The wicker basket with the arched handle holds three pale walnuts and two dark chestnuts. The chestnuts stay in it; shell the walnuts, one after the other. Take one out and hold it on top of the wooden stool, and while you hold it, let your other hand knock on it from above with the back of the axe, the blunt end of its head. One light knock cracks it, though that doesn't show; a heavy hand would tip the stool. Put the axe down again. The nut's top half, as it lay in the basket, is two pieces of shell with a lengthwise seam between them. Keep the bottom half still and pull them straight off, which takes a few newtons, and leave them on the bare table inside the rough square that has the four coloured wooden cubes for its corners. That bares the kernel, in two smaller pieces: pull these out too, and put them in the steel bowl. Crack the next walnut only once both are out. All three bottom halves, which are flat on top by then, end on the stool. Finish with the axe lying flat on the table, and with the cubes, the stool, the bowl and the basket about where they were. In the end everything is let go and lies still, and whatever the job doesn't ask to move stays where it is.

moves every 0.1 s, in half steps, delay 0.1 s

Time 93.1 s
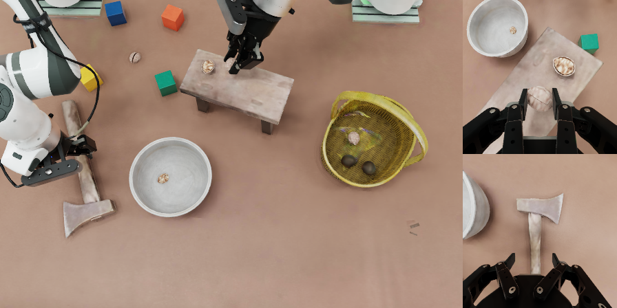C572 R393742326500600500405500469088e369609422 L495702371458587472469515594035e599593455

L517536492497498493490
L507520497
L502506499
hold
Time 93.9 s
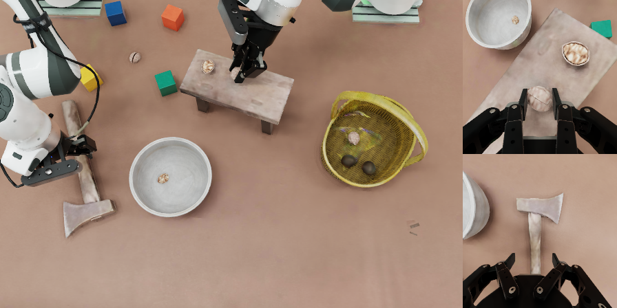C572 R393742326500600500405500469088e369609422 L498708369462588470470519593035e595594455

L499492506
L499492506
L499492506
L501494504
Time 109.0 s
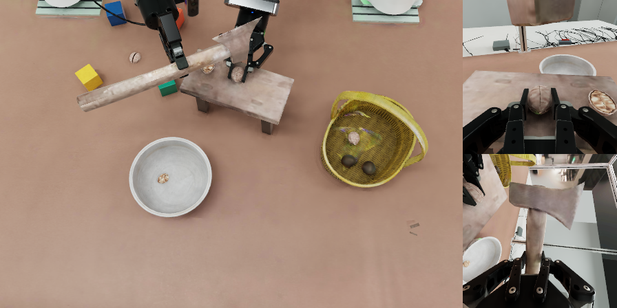C572 R470676352535515408509401487039e374590464 L498709367473529408404501529032e582599464

R424552479551540477490 L503504503
R412556474552544476490 L503504503
R406558470554546477490 L503504503
R398564467553548480490 L503504503
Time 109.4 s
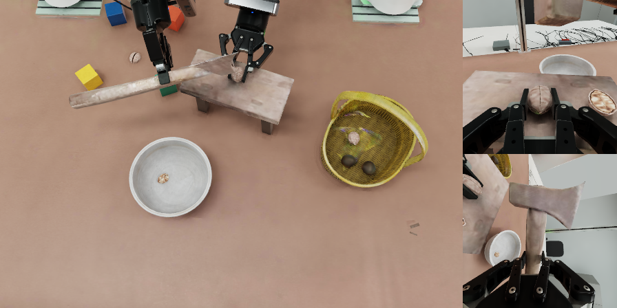C572 R459685349518538409492408461039e373590464 L498709367473529408404501529032e582599464

R393570463553550483490 L503504503
R388578460553552486490 L503504503
R387588455552552488490 L503504503
R387598453552552491490 L503504503
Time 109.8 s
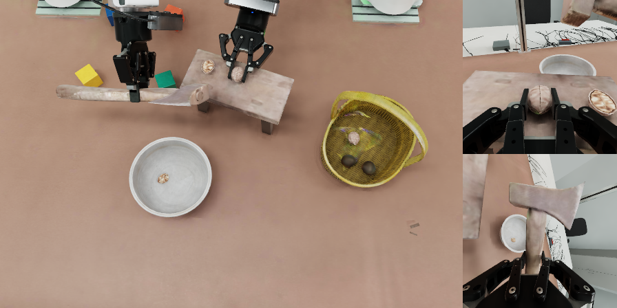C572 R442694345498562421470425441039e372591461 L498709367473529408404501529032e582599464

R390606450553552493490 L503504503
R392610449554552490490 L503504503
R392610449554552487490 L503504503
R390608447553554483490 L503504503
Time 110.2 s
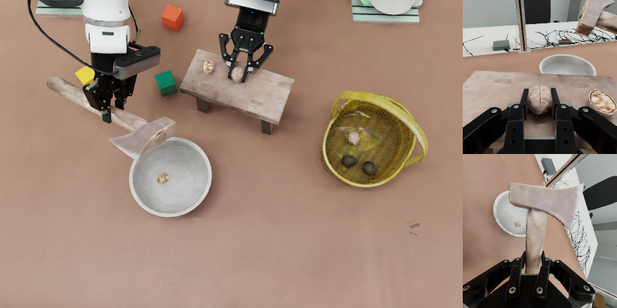C572 R425706340485582445447446434039e373592454 L498709367473529408404501529032e582599464

R386606448552554481490 L503504503
R387604450551552477490 L503504503
R387602453551552474490 L503504503
R396606458548548477490 L503504503
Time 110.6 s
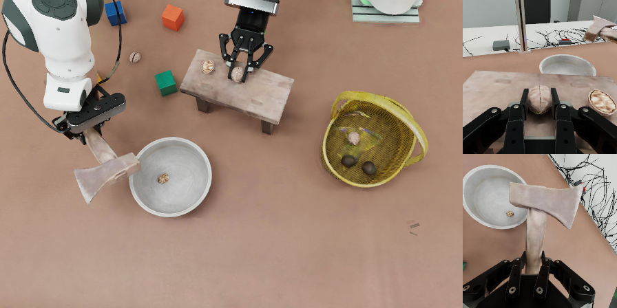C572 R409719332487595473424473441039e373597443 L498709367473529408404501529032e582599464

R407610465546546478490 L503504503
R434622476537536483490 L503504503
R459632487531526488490 L503504503
R484638500522516492490 L503504503
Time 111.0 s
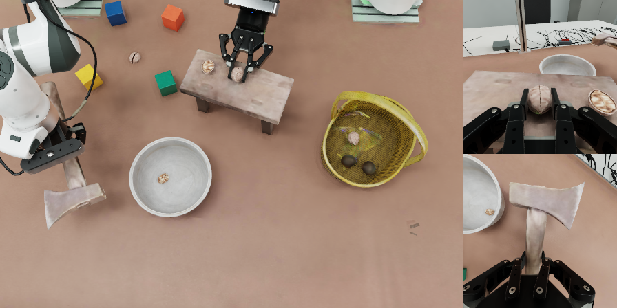C572 R393731325496600492411493456039e371604430 L498709367473529408404501529032e582599464

R500640510517508496490 L503504503
R510626512513504500490 L503504503
R510614512508502501490 L503504503
R506588513508502501490 L503504503
